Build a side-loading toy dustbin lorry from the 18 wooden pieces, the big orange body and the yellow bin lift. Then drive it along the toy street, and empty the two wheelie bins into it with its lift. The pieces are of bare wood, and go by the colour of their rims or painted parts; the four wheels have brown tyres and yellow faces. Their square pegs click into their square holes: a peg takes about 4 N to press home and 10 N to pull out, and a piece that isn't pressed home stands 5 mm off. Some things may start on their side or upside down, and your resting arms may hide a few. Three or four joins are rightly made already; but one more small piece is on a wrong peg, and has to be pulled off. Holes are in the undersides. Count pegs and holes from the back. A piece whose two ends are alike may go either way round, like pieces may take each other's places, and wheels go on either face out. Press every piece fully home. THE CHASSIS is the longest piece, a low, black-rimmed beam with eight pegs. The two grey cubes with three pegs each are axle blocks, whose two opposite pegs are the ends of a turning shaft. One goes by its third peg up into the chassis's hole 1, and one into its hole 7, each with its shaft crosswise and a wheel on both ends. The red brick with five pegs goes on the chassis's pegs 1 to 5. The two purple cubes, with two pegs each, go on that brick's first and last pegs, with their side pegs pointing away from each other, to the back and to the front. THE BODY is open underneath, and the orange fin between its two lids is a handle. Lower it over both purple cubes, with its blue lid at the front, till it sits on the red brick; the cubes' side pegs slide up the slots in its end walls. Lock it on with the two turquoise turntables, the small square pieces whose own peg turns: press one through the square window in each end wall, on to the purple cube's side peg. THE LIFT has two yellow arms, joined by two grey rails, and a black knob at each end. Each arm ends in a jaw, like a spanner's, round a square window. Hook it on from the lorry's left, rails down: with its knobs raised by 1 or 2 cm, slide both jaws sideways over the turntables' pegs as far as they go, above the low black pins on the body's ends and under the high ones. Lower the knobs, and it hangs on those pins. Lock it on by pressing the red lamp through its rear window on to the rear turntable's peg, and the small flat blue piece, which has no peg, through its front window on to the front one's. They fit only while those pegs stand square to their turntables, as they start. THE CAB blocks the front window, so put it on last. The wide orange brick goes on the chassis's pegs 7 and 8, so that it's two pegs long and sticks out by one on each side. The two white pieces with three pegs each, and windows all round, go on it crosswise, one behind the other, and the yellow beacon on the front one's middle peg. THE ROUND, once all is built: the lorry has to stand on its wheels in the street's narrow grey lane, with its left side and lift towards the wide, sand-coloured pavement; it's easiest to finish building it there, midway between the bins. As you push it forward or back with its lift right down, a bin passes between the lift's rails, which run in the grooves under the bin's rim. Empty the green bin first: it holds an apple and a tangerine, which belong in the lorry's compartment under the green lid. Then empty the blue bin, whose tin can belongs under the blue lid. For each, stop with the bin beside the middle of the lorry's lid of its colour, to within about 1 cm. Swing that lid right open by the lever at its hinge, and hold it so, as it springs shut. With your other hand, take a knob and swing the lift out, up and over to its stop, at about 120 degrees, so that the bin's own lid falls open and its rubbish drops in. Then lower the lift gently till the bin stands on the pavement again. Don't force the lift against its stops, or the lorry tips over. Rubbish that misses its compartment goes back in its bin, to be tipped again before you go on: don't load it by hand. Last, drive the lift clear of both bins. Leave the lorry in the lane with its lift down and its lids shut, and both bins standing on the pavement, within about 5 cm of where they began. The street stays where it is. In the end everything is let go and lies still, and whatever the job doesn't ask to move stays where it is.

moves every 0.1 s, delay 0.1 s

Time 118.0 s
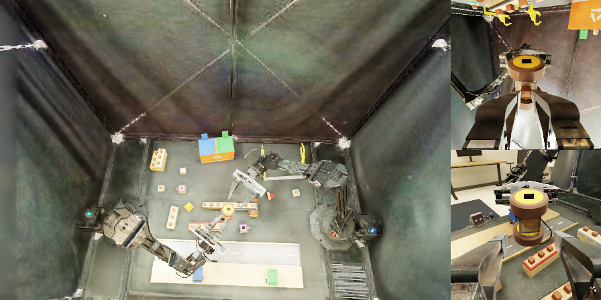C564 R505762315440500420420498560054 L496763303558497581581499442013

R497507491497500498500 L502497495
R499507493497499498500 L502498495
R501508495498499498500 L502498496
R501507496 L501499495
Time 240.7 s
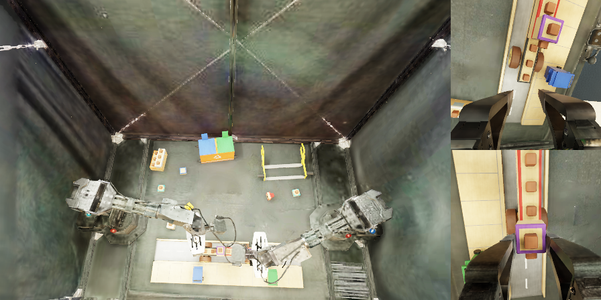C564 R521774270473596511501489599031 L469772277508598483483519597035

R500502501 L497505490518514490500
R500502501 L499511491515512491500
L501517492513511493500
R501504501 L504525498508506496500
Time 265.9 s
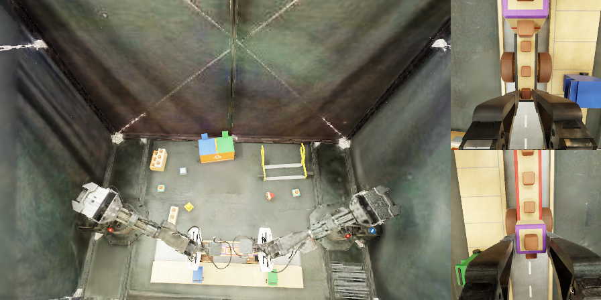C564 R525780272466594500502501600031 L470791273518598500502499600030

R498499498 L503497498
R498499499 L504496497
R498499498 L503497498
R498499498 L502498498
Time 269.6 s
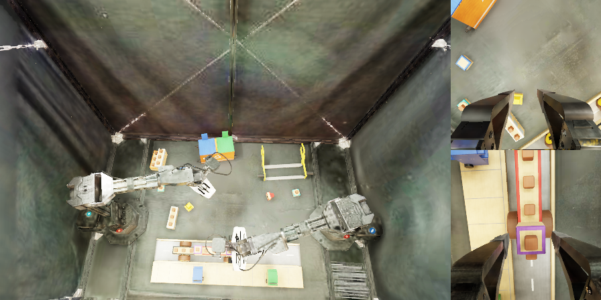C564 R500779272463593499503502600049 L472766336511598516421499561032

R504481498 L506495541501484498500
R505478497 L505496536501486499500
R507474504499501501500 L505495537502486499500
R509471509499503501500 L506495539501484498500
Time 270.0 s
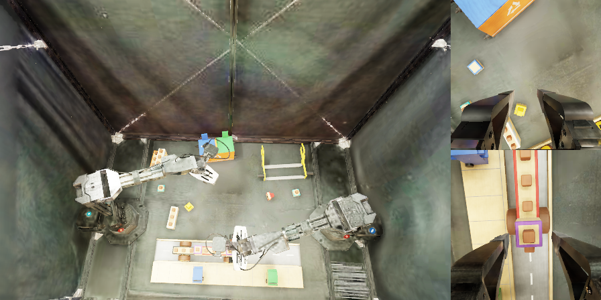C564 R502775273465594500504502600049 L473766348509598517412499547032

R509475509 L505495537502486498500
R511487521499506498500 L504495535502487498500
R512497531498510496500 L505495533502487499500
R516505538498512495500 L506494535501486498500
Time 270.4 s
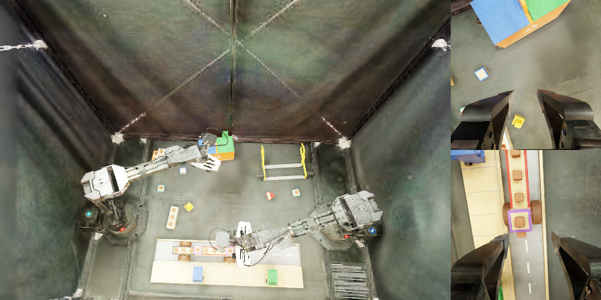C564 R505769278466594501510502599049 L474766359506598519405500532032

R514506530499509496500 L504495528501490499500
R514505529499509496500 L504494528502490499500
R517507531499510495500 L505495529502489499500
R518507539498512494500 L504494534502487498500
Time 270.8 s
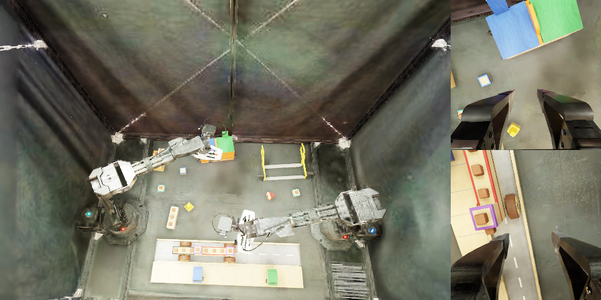C564 R509771289471596503520503598049 L475765368503598520402500519032

R515506529498509495500 L502495528502490498500
R515506529499509495500 L502493529502489498500
R517507530499509494500 L504493531502488498500
R519507537499511494500 L503493535502487499500
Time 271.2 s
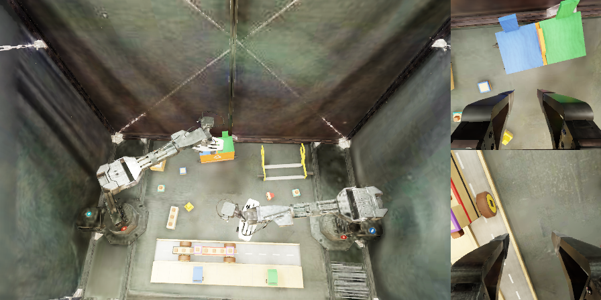C564 R514773300477597505532503595049 L476765377502598520400501505032

R515507530499509495500 L502494528502490499500
R518506527498509496500 L504495525502491499500
R521506528497510495500 L506498525502491499500
R526507534497512494500 L505498528502490499500
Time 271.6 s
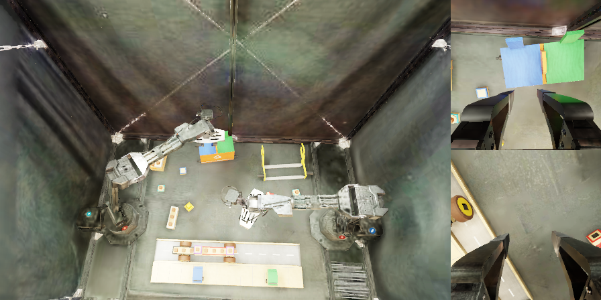C564 R519774311483598505543503590049 L477765386499598520400500494032

R519506524498509496500 L503496521502493498500
R522507520498509495500 L505501514502496498500
R526507520497510495500 L509504510502498498500
R530507525496513494500 L512505508503498498500
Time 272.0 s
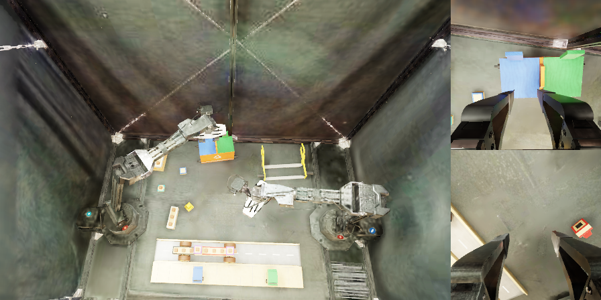C564 R526776319488599504554503584049 L478768391498598520401500488032

R533507527496514494500 L508501507503498498500
R535507525495514494500 L505497505502499498500
R533507522495513494500 L504493504503500498500
R535507522495514494500 L504493503
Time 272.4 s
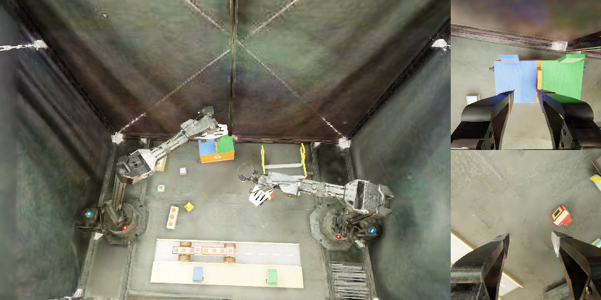C564 R536778329495600501567503574049 L479770392498598520401500486032

R536508521495514494500 L504493503
R533507520495512494500 L503492503
R536508517494513494500 L503494502
R539508515494515494500 L503492503
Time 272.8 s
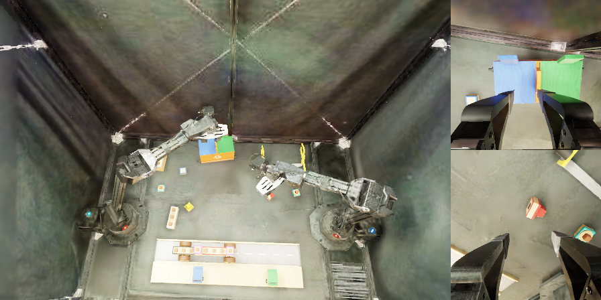C564 R547779337500600496578502562049 L479770392498598520401501486032

R533507510494513495500 L503493502
R535507506493514495500 L502493503
R539507504492515495500 L503493502
R531506502494512496500 L502493503
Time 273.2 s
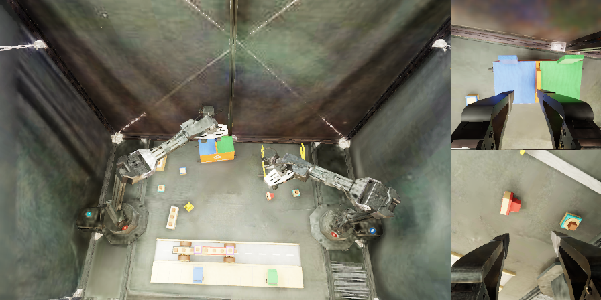C564 R559781341503599489588502548049 L479770392498598520401501486032

R534506501493513496500 L502493503
R537506499492515496500 L502493502
R532505501493513497500 L503493502
R533507501492513496500 L502494503
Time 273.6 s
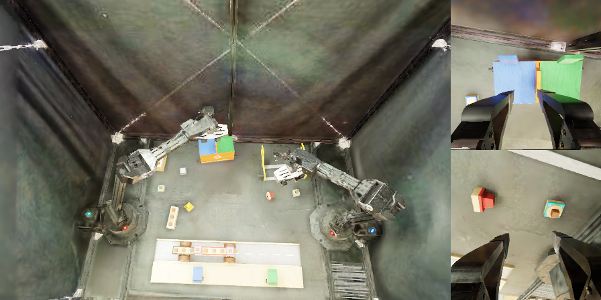C564 R570781344504598483595502532049 L479770392498598520401501486032

R535508499491514496500 L503493502
R530507498493512496500 L502493502
R520516497495507497500 L503493503
R509522495496502498500 L502493502
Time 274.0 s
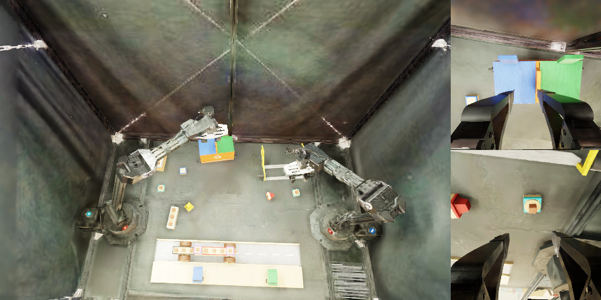C564 R579783345504597476598501520049 L479770392498598520401501486032

R507526494496501498500 L502493503
R506523495497502498500 L502493502
R506518494497501498500 L502493502
R505516492496501498500 L503492502
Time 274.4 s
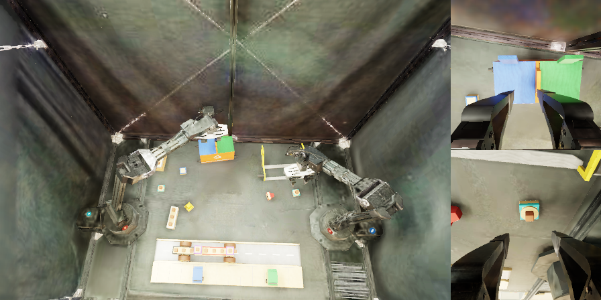C564 R580789344504597476598500519049 L479770392498598520401501486032

R504514492497501499500 L502492503
R504514491497500499500 L502493502
R503513491497500499500 L503493502
R504513491497500498500 L502493502
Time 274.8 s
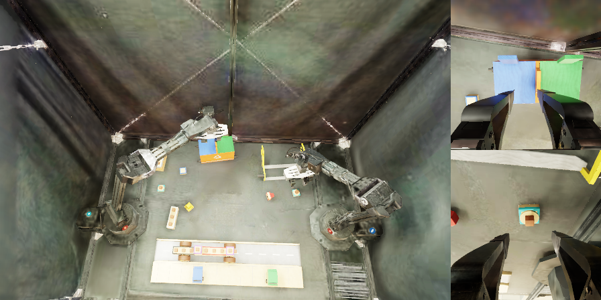C564 R580792344504597476598501519049 L479770392498598520401501486032

R504514491497500498500 L502493503
R504512491496500498500 L502494503
R503508492497500498500 L502493503
R503506493497500498500 L502494502
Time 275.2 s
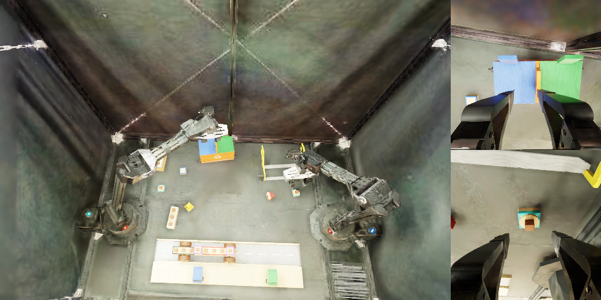C564 R580794343504597476598501518049 L479770392498598520401501486032

R503506493497499498500 L502492503
R503506493497500498500 L504493501
R503505493497500498500 L503494501
R503505493497500499500 L502494501
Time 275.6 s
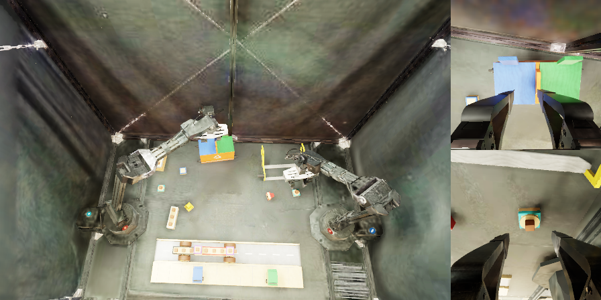C564 R580795343504597475598501519049 L479769393498598521401501486032

R503505493497499498500 L502494501
R503505493497500498500 L502494501
R503505493497500498500 L502495500
R504505492497500498500 L502495501
R504505492497500498500 L502494501
R504506493497500498500 L502495500
R503505493497500498500 L502494501
R503505493497500498500 L503495500
R503505493497500498500 L501495500
R504505493497500498500 L501495500
R503505494497499499500 L502496499
R503505493497499498500 L502495500
R504505493497500498500 L501496500
R504505493497500498500 L501496500
R503505493497500498500 L501495500
R503505494497500498500 L501497500
R503505493497500498500 L502496500
R503505494497500498500 L501496500
R503505493497500499500 L501496499
R504514490497500498500 L510500500500500500500
R505522486497500498500 L520505500499499500500
R505525484496500498500 L518516500
R505523485496500498500 L512523502499500502500
R505522487497500498500 L504521504
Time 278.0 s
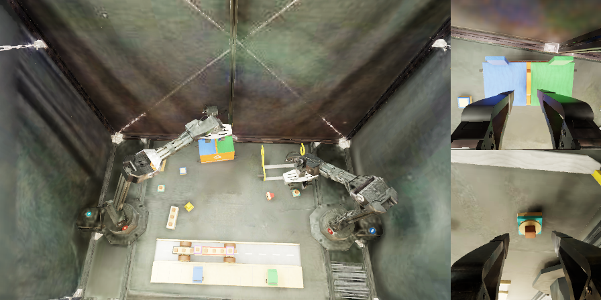C564 R581800341504597475598500518049 L484773393497598520401500485032

R504521488497500498500 L501519505
R504515489497500498500 L499517504
R505510490497499498500 L497519504
R504506491497499498460 L497513502
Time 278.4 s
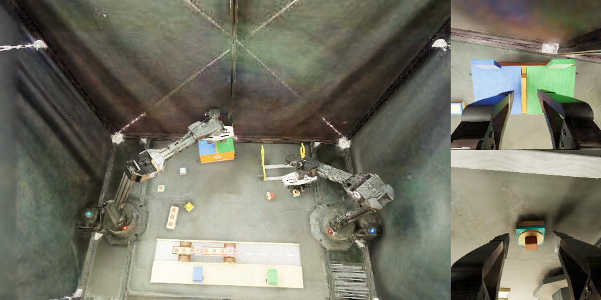C564 R581804340504597475598500518049 L486778394498598521401501486032

R503504492497500498460 L495508503
R504505491497500498465 L495505501
R504505492497500498470 L495506501
R504505491497500498470 L496505502
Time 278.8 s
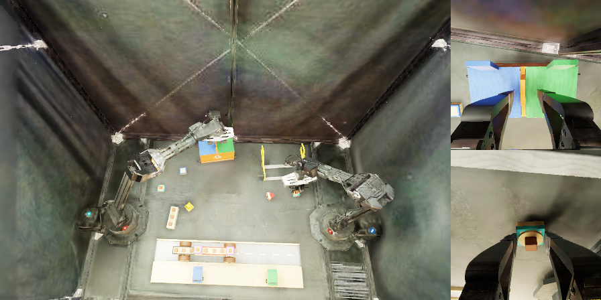C564 R581805340504597475598500519030 L486780394498598521401501486032

R505505491497500498470 L496503502
R504505491497499498490 L495504502499498501469
R505505491496500498490 L496503502499498501469
R503504492497500498490 L496504501499499501482
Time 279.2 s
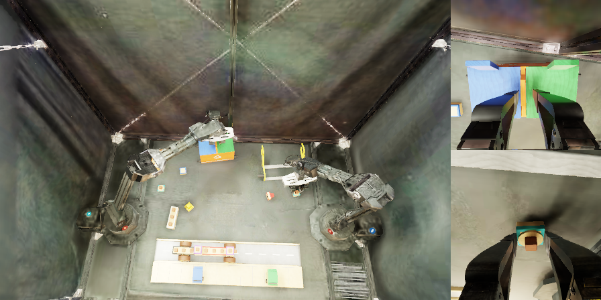C564 R581805340504597475598500519030 L485780394497598521401500486007

R504505492497500498490 L497503502499499501494
R504505491497500498490 L497503502499499500494
R504504492497499498490 L497504502499499500494
R505505491496500498490 L496502503
R504504493497500498490 L496503502
R504504493497500498490 L496503501
R505505492497500498490 L497502501
R503492493498500499490 L496504501
R501478494499500500490 L497503502
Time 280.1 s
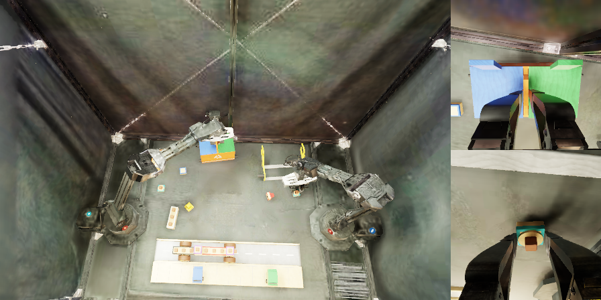C564 R581804339505597475598500519030 L485780394497598521401500486007

R496477486503496504490 L498488502
R491482479506493508490 L498474502500499499494
R488490470507490510490 L499463500
R487495467508489512490 L502456496501501499494
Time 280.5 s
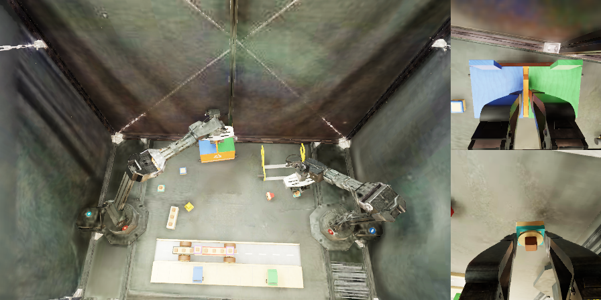C564 R578796335497598483596507526030 L485775394497598520401500485007

R488498469508490511490 L501463482
R490500472507491509490 L501473468501502499494
R492501475506492508490 L502480459501503500494
R493501477505493508490 L502481456501503500494
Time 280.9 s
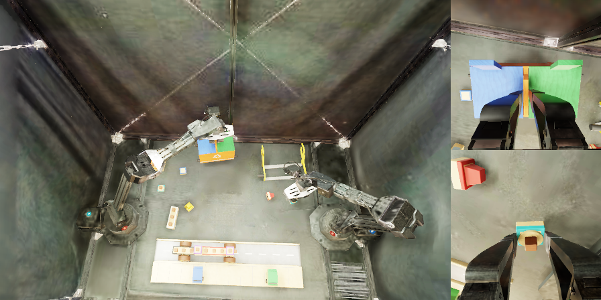C564 R572793327484599494590517539030 L485768386495598519401498486007

R493502477505493507490 L501483457
R493502478505494507490 L500483458501502500494
R496503484503495504490 L498484470
R498504484503495503490 L499486469
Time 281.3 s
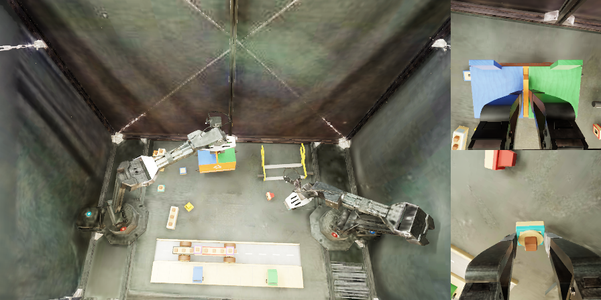C564 R568791320474596500584523549030 L486764372495598519401497489007

R495503483505495505490 L498486466501501500494
R494503478506493506490 L498485460
R496504484504494504490 L499488468
R498506484503494503490 L499487467501503500494
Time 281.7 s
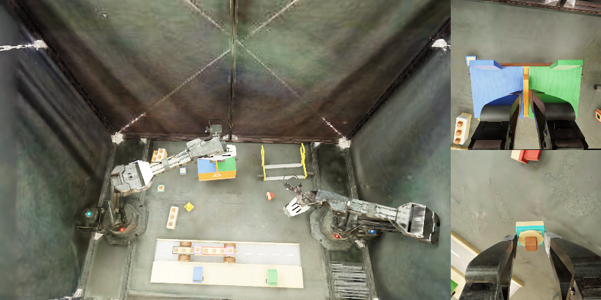C564 R564790315464593505578527556030 L487761360495598520401497490007

R496504485505495504490 L497487467
R493503480506493506490 L498485461501502500494
R497505484504494503490 L499488469
R497504486505493503490 L499488468
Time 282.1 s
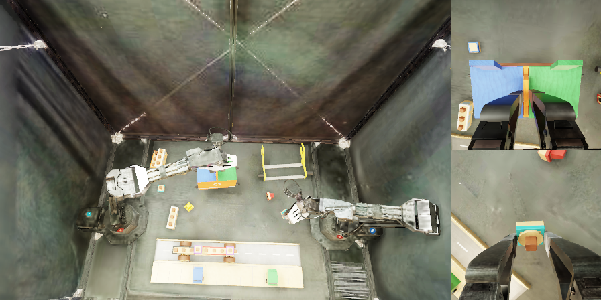C564 R561788309455589508572530563030 L487759349495598520400496492007

R497505486506494504490 L498488466500501501494
R494504481508492506490 L496487461
R497505486506493503490 L498489469
R497506487507492502490 L499488469500502500494
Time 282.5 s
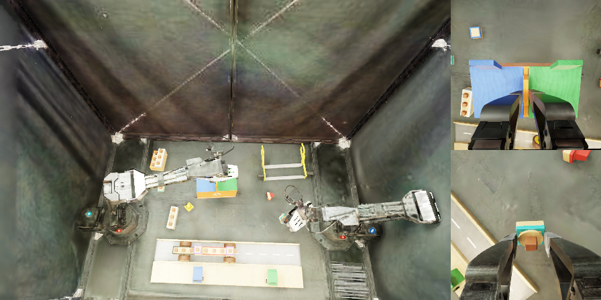C564 R558787304447584510564532569030 L487756337494598520400495493007

R496505488508494503490 L499487467
R495507482509491504490 L500484461500502500494
R497507487508491502490 L501485467500503499494
R497507489509492502490 L501486467
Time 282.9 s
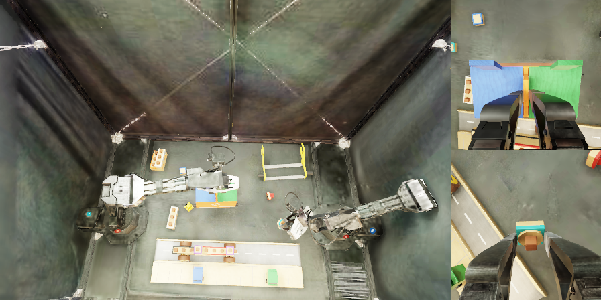C564 R555785298439578512557532576030 L487754326492598521400493495007

R496506489509494504490 L501486465501501499494
R495506484511491505490 L501485461500502500494
R497507490510492502490 L500489469
R497506490510492503490 L500491470
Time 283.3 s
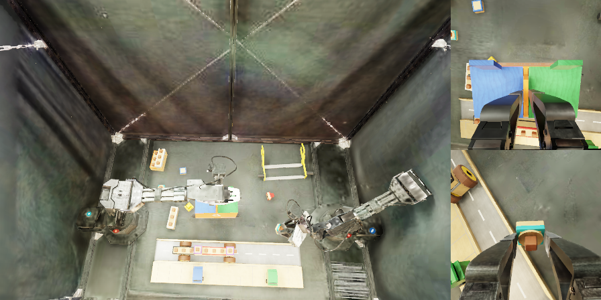C564 R552784293431572512548532582030 L488750314493598521400493497007

R496506491510494504490 L501492467500501501494
R494505486511492505490 L501490460
R496506490510493503490 L501494467
R495505491510494504490 L501494468500502501494
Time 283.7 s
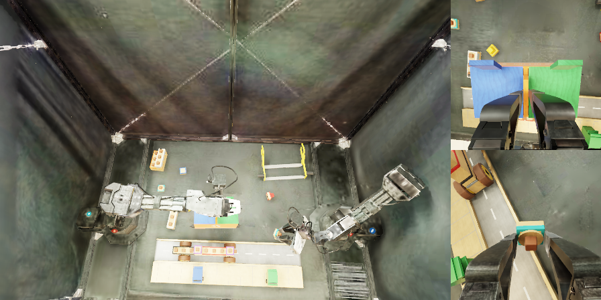C564 R549783288425565513540529587030 L488746302493597521400493498007

R494503490511494505490 L502493466
R491500485511492507490 L501492462500502502494
R493501488509494505490 L500494468
R492500488509494506490 L500493469
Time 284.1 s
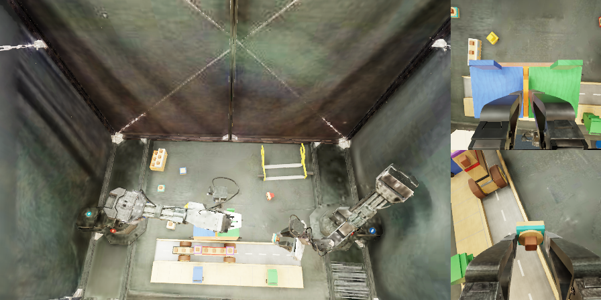C564 R547782283419558512532525592030 L488744291493597521400492501007

R490499486510494508490 L501493467
R488497482511492509490 L500491461500501501494
R492499488508494506490 L499495470
R491498485509493508490 L498503479500502502494
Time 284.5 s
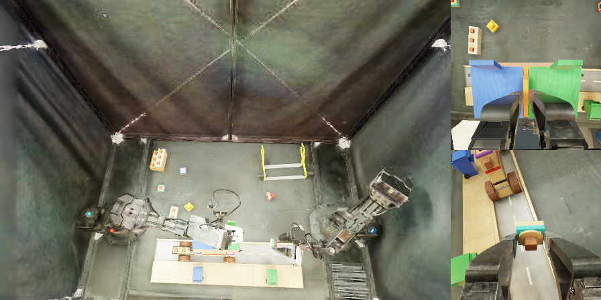C564 R543781278414549511523519595030 L489741279493597522400492502007

R489498482511492510490 L499509484
R490498483510493508490 L499509490
R492499485509494508490 L498505493
R492499486507494507490 L498504496
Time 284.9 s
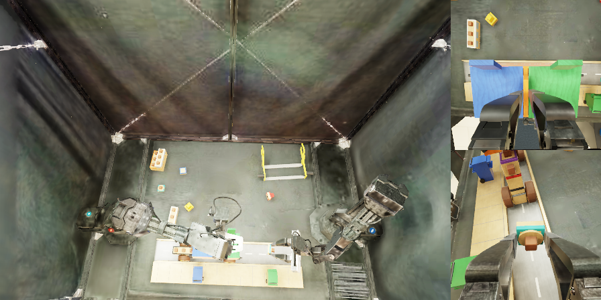C564 R540779272408539508514513598030 L489743276493597521400492502007

R493498487507494507490 L498504499
R494498490506496506490 L498504498
R496500490505496505490 L498504499
R496500492505496504490 L498503498
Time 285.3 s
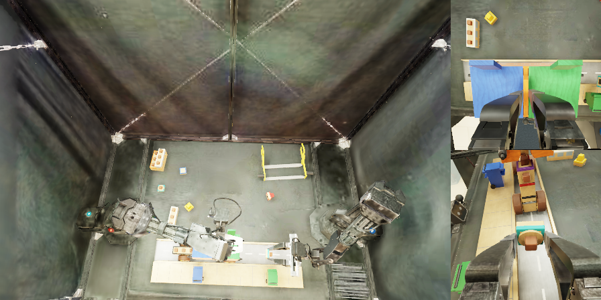C564 R538778268406532505508507599030 L489743276493597521400492502007

R496500492505497504490 L498503499
R496500492504497504490 L498504499
R496500494504498504490 L498504500
R498501497503498502490 L498504499
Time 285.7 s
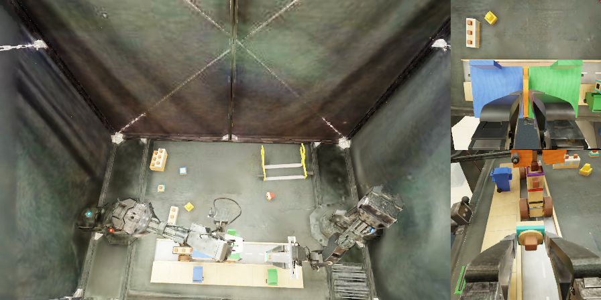C564 R536777266404528503504504600030 L489743276493597521400492502007

L498503499
R501503499 L497502499
R501502500 L498504499
R501502501 L498503499
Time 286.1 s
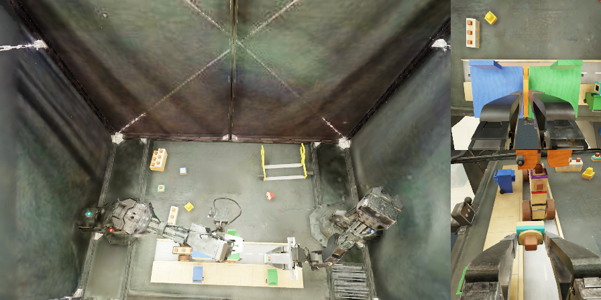C564 R536777265404527502503503600030 L489743276492597521400492502007

R501503501 L498504499
R501502501 L498503499
R501503501 L498504499
R501503501 L497502499
R501502501 L498503498
R501503502 L498502499
R501503501 L498503499
R501503500 L498503499
R501503502 L498503499
R501502501 L497503499
R501503501 L498503499
R501503502 L498503499
R501503501 L497503499
R501503502 L498503499
R501504501 L498503499
R501503501 L498503498
R501502501 L498502499
R501503502 L498502499
R501503501 L498502499
R500503502 L498503499
R501503502 L498506498
R501503502 L497508497501501501494
R501503502 L498508497
R501503501 L498507498
R501503502 L499504500
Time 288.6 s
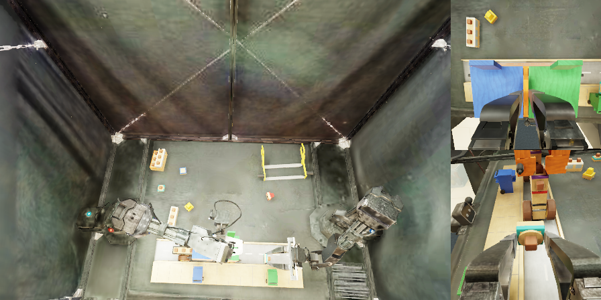C564 R536777265404527502502503600030 L489747275491597522401490503007

R501502501 L498503501
R501503501 L498503501
R500502502 L498502501
R500502502 L498500500
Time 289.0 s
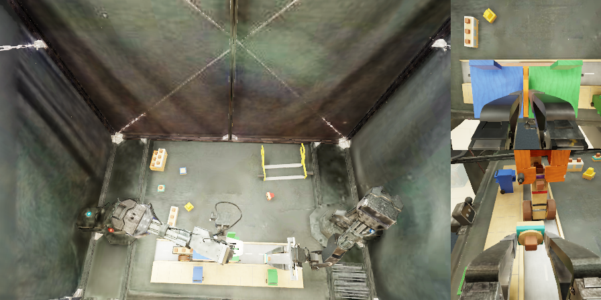C564 R536777265404528502502503600030 L489750275490597523401489503007

R501503501 L496497501
R501503501 L493495501
R501503502 L492493501
R501503502 L492494500
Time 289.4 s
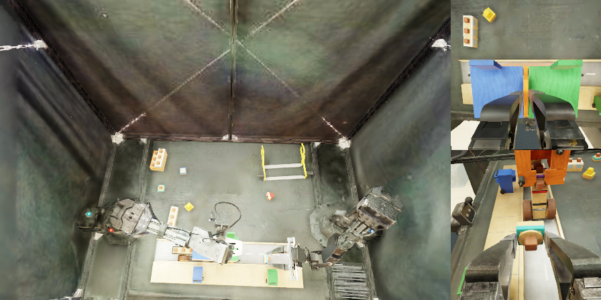C564 R536777265404528502502503600030 L488751275490597523401489502007

R501503502 L492495500500501496494
R501503502 L491496500500501495494
R501503502 L491496501500501494494
R501502501 L492498501499500493494
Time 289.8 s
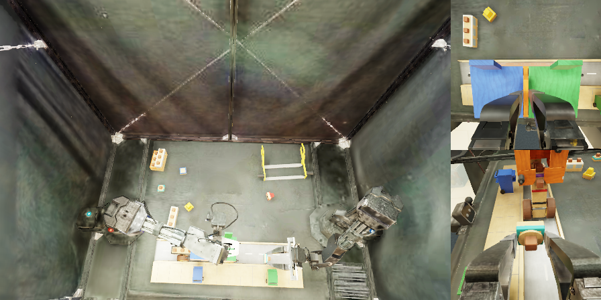C564 R536777265404528502502503600030 L486752275494597523400493503007

R501503502 L494497502499500494494
R501504503 L495499502500500496494
R500502501 L495500501500500496494
R501503502 L497502501500500497494
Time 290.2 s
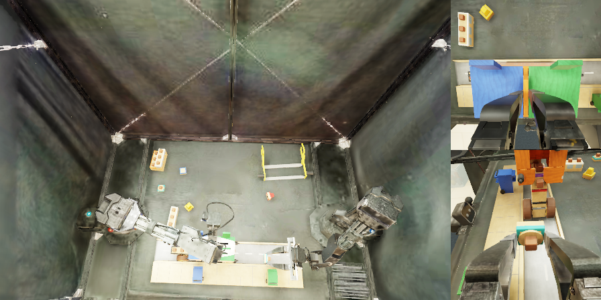C564 R536777265404528501502503600030 L484753275498598522400498503007

R501503502 L498502501
R501503501 L499501502
R501503502 L499503502
R501503501 L498502501
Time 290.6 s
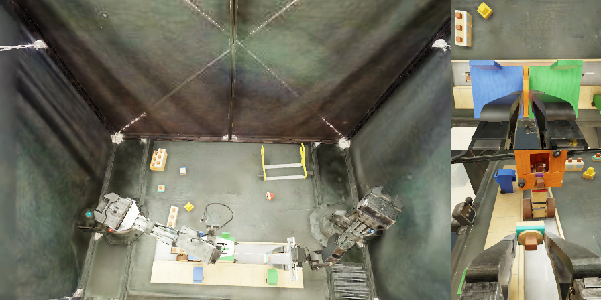C564 R536777265404528501502503600030 L484756275499598522400498503007

R501503502 L499504501
R501503502 L499503502
R501504502 L499501502
R500503503 L499502502
